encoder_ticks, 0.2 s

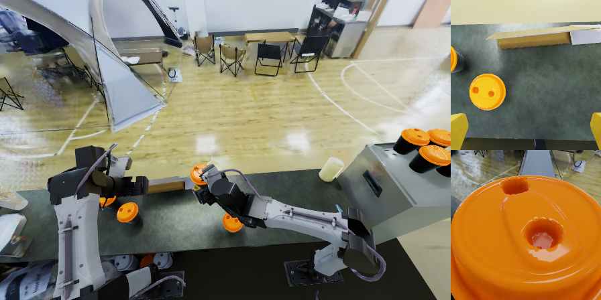R joints 63 92 74 -6 26 10, 284 88 269, 76 54 -36, 58 -81 1, 72. L joints 14 76 96 -84 6 12, 268 358 296, 45 0 -89, 1 -100 0, 94. Camera -61 28 850, 65 -3 -76, -7 -100 -2
2763,3092,2886,1984,2345,2157,72,2205,2917,3144,1092,2121,2186,94

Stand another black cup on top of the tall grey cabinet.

2759,3062,2865,1972,2378,2177,71,2205,2917,3144,1092,2121,2186,94
